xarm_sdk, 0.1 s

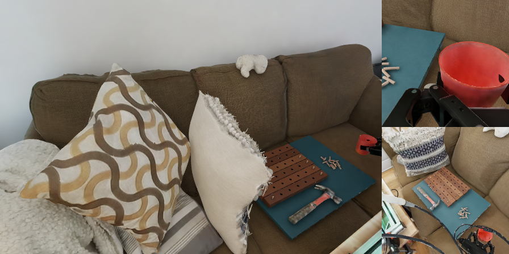R 424 -486 124, 87 29 -39, 32 -95 2, 68. Camera 1 733 880, 70 -37 -60, -43 -90 5
arm.set_servo_cartesian([423.9, -486.2, 124.2, 177.0, -66.8, 21.6])
arm.set_gripper_position(656)

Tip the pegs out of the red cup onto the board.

arm.set_servo_cartesian([439.0, -478.8, 89.0, 179.7, -70.4, 17.5])
arm.set_gripper_position(275)
